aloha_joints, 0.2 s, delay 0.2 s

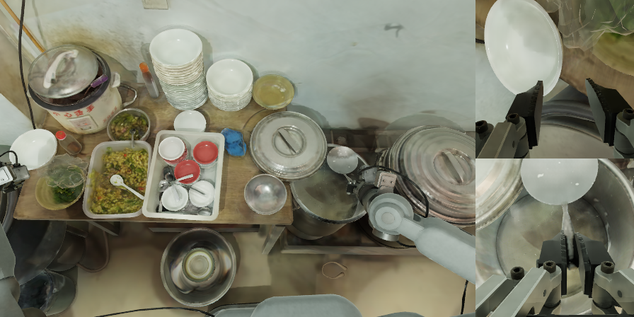R joints -96 -16 61 132 144 -16 62, 449 -299 141, 54 -10 -84, -18 -98 0, 12. L joints 0 -11 18 -51 10 -11 65, 510 792 151, 51 20 -84, -78 -31 -55, 34. Camera 103 88 1095, 42 -1 -91, -3 -100 0
[0.001, -0.193, 0.307, -0.886, 0.168, -0.194, 1.138, 0.34, -1.681, -0.272, 1.065, 2.305, 2.513, -0.271, 1.078, 0.12]

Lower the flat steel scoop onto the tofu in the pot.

[0.001, -0.193, 0.307, -0.886, 0.168, -0.194, 1.138, 0.34, -1.847, -0.314, 1.000, 2.327, 2.377, -0.077, 1.013, 0.00]
